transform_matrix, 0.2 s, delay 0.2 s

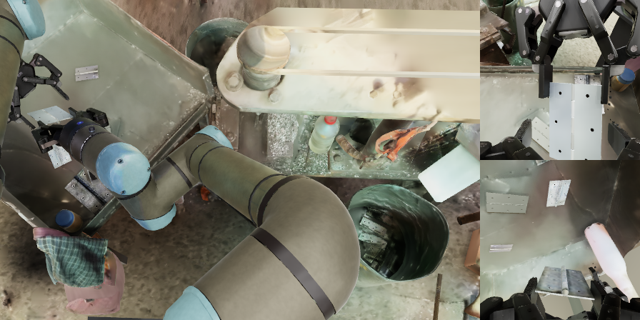R 460 402 198, 53 69 -50, -61 72 33, 64. L 486 431 180, -31 -40 -86, -80 61 0, 87. Camera 80 -1 990, 36 2 -93, 3 -100 -1
right matrix: -0.589 -0.613 0.526 0.460 -0.133 0.716 0.685 0.402 -0.797 0.334 -0.504 0.198; gripper: 0.064
left matrix: -0.522 -0.796 -0.307 0.486 -0.687 0.606 -0.401 0.431 0.505 0.002 -0.863 0.180; gripper: 0.087

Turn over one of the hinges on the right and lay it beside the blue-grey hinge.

right matrix: -0.836 0.162 0.525 0.460 0.529 0.497 0.688 0.402 -0.149 0.852 -0.501 0.199; gripper: 0.045
left matrix: -0.522 -0.795 -0.308 0.486 -0.686 0.606 -0.403 0.431 0.507 0.001 -0.862 0.179
